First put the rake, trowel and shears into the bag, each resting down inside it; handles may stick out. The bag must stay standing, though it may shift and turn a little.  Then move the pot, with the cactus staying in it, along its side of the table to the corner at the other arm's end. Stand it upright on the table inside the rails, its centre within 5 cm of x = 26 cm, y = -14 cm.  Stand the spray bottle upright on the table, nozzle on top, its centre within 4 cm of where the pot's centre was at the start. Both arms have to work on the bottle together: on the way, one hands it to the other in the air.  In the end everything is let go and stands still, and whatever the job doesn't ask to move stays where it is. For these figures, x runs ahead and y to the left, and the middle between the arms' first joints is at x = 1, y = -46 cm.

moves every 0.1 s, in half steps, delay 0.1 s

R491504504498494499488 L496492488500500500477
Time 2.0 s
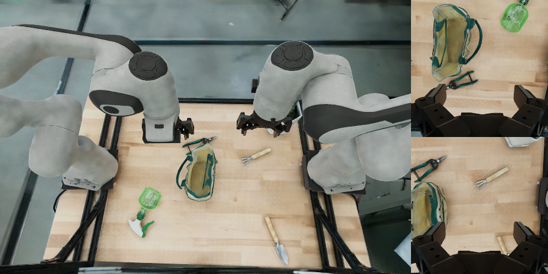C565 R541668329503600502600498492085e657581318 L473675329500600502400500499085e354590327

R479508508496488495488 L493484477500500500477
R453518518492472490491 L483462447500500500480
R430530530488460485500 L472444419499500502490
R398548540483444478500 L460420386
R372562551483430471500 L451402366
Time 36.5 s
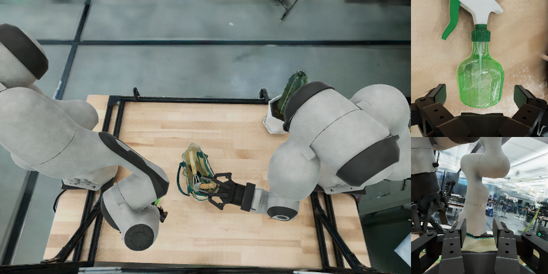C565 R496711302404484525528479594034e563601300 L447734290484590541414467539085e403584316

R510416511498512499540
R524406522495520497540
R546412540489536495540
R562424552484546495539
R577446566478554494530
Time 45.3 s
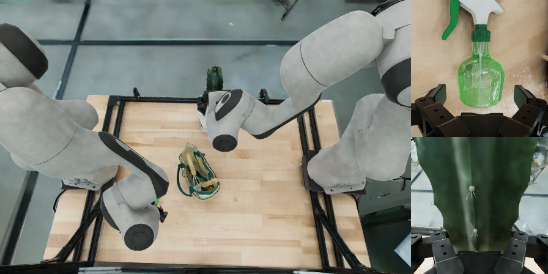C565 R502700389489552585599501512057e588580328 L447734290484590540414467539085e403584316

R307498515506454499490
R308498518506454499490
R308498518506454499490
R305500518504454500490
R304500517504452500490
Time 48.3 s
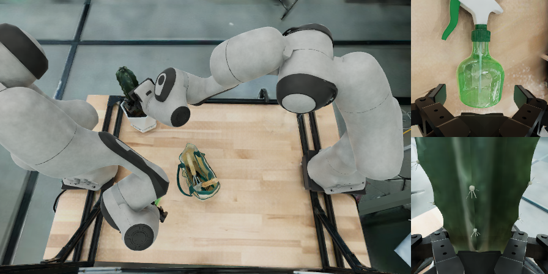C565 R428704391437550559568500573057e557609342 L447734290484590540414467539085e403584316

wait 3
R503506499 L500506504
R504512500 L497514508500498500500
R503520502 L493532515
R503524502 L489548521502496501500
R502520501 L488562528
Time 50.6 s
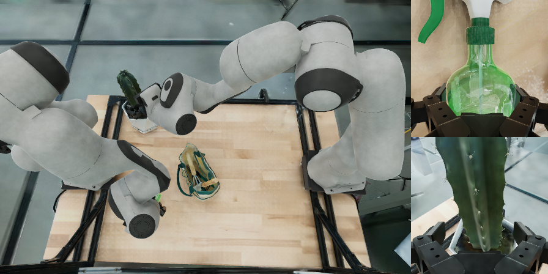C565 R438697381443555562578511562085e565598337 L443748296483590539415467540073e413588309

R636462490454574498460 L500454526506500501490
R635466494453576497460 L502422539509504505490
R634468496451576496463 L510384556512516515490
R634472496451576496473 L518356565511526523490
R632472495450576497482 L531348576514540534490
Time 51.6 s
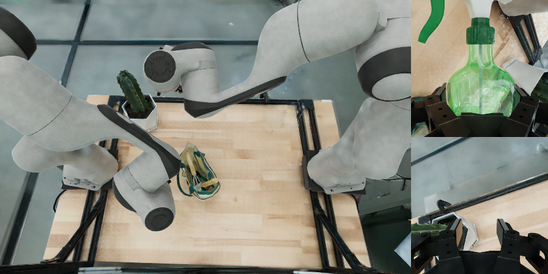C565 R471675382495589545589525462044e586582333 L455713319476573564456433560073e398583324

R612472482447576498500 L599410591530562558490
R608472482449578499500 L606420591531562559490
R605472478448580501500 L614430589533562560490
R604472477448582501500 L618436587533562560490
R605472475446582500500 L623444586533562560490
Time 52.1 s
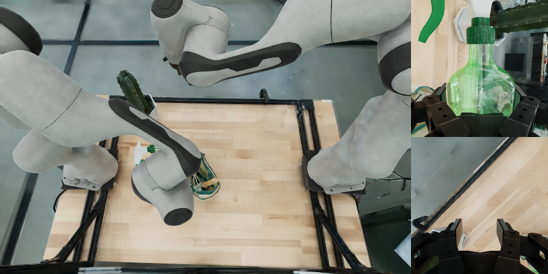C565 R487666383505599515562509422044e594578333 L474699338487553584510416554073e403583323

R605470475446582500500 L626448585533560560490
R604470473446582500500 L630454583533560560490
R603470470444582499500 L634460580534560559490
R609478461446576500500 L641472573530562558490
R614484455449572499500 L645484566530562558490
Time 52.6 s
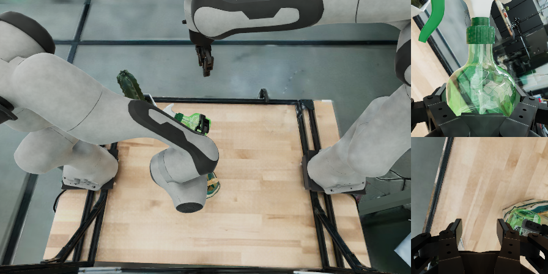C565 R503657384501598483520483403044e603576332 L498691355509534594558422522073e411585321

R611498449456562499500 L645500554528560557490
R606508443463552499500 L645514543529560556490
R586518440472536497500 L632526525526554549490
R568524439479526496500 L619532512525548544490
R546524444483518497500 L592530500519536533490
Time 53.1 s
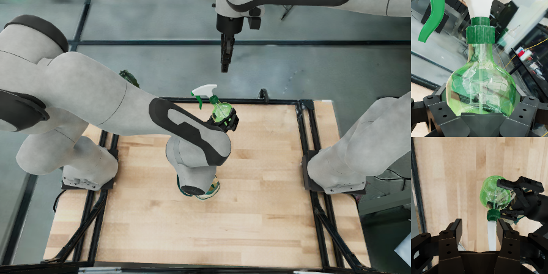C565 R518655383494594468495467406044e612573328 L521693363535527590583447483073e419588321

R532522452486514496500 L572526493516526524490
R522520460488512497500 L550514491510516514490
R518518464488512497500 L535504493506510506490
R516518467488510497500 L526496495
R514518466488510497500 L522492499
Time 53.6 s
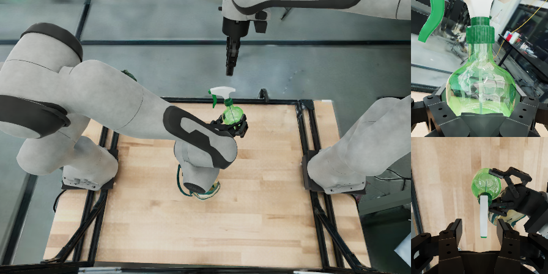C565 R520655381494594467494467406044e615573326 L527698362542526587586457471073e424590319

R514518466488510497500 L521492501
R514518466488510497500 L519492500
R514518466488510497500 L519492500
R514518466488510497500 L519492500
R515516472489508498500 L519492500
R513508480494506499500 L519492500
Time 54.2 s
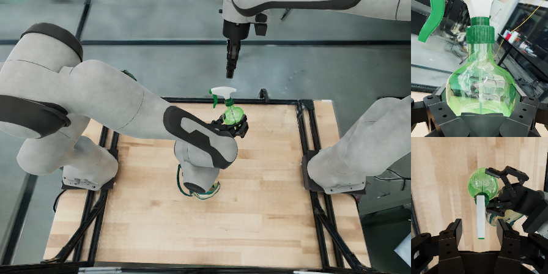C565 R521657378493593463491463408044e615573326 L528697362543526587586457471073e425590319

R507502488 L516494501
R504496493 L510498499
R500496496 L506500499
R500498496
R499498497
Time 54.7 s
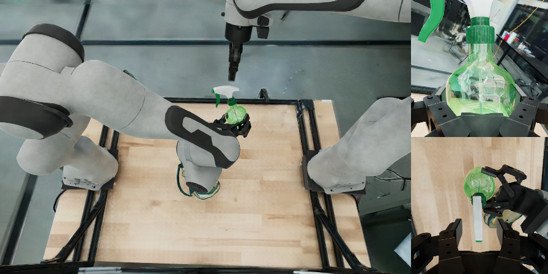C565 R522657377493593463489462408044e616573326 L530696363543525587585457470073e425591319

R499500497
hold
R498500496
R498500496
R498500496
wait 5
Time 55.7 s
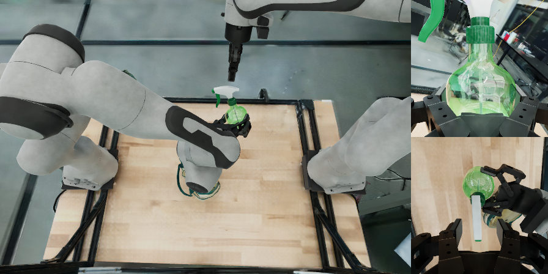C565 R522657377493592462489462408044e616573326 L530697362543525587585457470073e425591319

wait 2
R501506498497498501500
R499514497
R498532492496496500500
R497550489496494500500
R493568484496494500500
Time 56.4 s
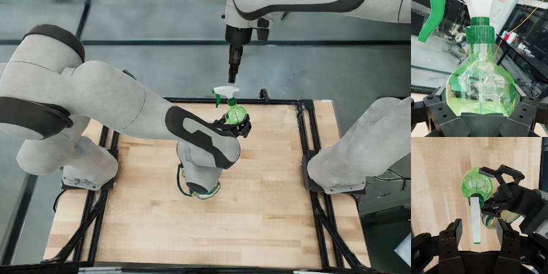C565 R522660375494592460488460409044e616573326 L530697362543525587585457470073e425591319

R487582483497494501500
R487580483499494502500
R487574483501494503500
R489554491501494503500
R489538495502494504500
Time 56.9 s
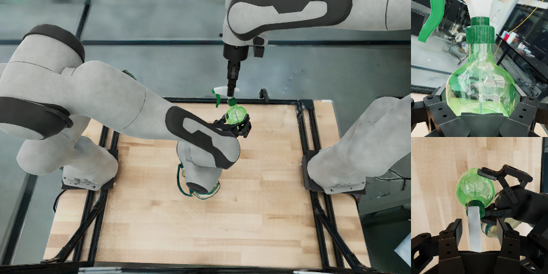C565 R522672370495591458487458410044e614573327 L530697362543525587585457470073e425591319

R489522503501494506500
R490512505501492506500
R490510508501492506500
R490508508502494504500
R490510508502494504460
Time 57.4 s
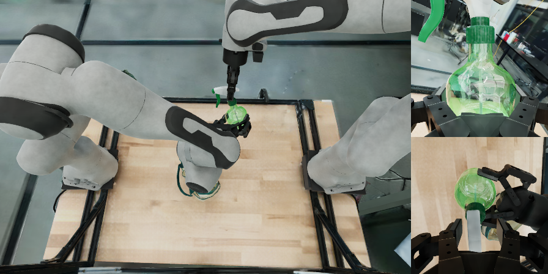C565 R522674369495591458488458410044e614573327 L530697362543525587585457470073e425591319

R490512505502494504460
R490512505502494504460
R490512505502494504468
R490512505502494504478
R490510505502494504487 L499500506
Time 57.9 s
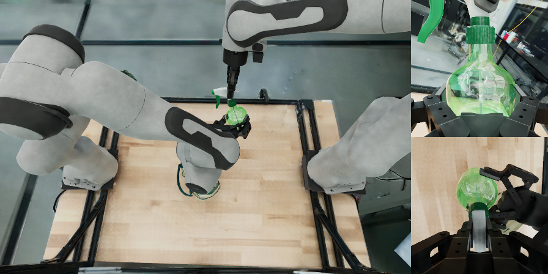C565 R522674369495591459488458410011e614573327 L530697362544525586585457470073e425591319

R491508504501494503489 L499498506
R491508504501496503489 L500498504
R491508504501496503489 L500498504
R491508504 L500498504
R491508504 L500498504
R491508504 L500498504
R492508502 L500498504
